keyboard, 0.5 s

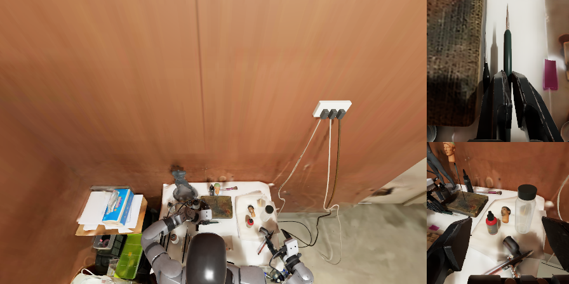R 272 902 223, -36 25 90, 93 6 36, 80. L -32 1054 323, 62 78 0, 4 -3 -100, 7. Camera 1087, 0 76 65, 100 0 0

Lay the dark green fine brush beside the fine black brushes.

L> a30 r36 s15 k7 q19 l1 x7
